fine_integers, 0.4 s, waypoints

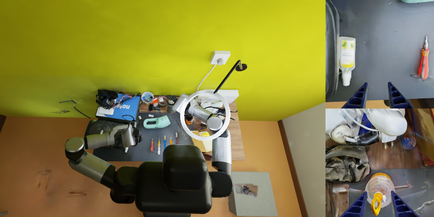R 450 -182 136, 1 -47 -88, -100 0 -1, 33. L 260 246 151, 14 0 -99, 0 -100 0, 29. Camera 61 57 1308, 36 -1 -93, 2 -100 1
44962,-18168,13615,19524,-19519,4901,3253,25970,24601,15125,-31329,76,-2194,2893

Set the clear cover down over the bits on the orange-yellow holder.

44856,-18307,12761,19518,-19500,4904,0,25971,24616,15112,-31329,55,-2175,2938
